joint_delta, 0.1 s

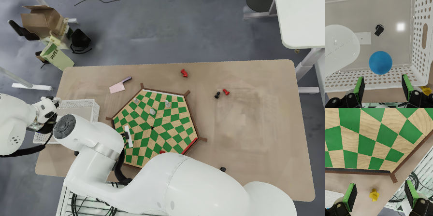R joints 17 34 50 -90 -22 111 131, 368 153 93, -7 2 -100, -87 -49 5, 82. L joints -3 -14 2 -139 1 125 -1, 448 398 102, -1 0 -100, 1 -100 0, 67. Camera 296 -200 853, 33 21 -92, 8 -98 -19

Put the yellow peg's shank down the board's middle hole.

R405530530553623433438500 L491474452492542467388500
